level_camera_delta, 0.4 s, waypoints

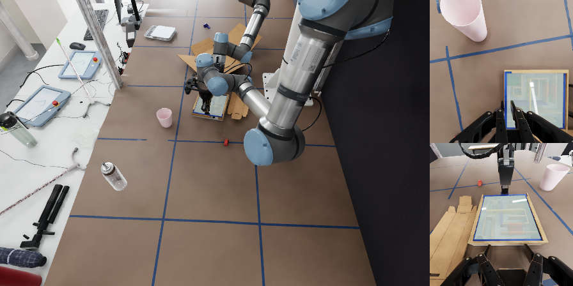R -8 1007 1050, -13 81 -58, -98 0 22, 79. L -45 963 879, 0 100 0, 22 0 98, 20. Camera 1020, 0 82 57, 100 1 0

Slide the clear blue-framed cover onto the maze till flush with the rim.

R500500500500501500501 L499489500501501500501
